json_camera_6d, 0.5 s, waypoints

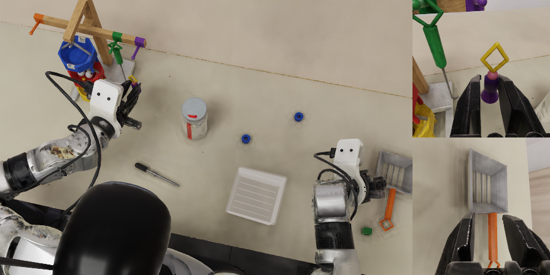R 332 90 969, 73 -7 68, 67 -4 -74, 26. L -138 -98 945, 41 -71 57, 90 41 -15, 12. Camera 992, 0 -35 -94
{"right": {"position": [0.332, 0.090, 0.969], "rotation": [-0.078, -0.997, -0.015, 0.675, -0.042, -0.737], "gripper": 0.026}, "left": {"position": [-0.138, -0.098, 0.945], "rotation": [0.128, -0.577, -0.807, 0.902, 0.406, -0.147], "gripper": 0.012}}

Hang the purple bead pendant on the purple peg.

{"right": {"position": [0.332, 0.090, 0.969], "rotation": [-0.077, -0.997, -0.014, 0.675, -0.042, -0.736], "gripper": 0.026}, "left": {"position": [-0.137, -0.115, 0.921], "rotation": [0.079, -0.607, -0.791, 0.963, 0.253, -0.097], "gripper": 0.000}}
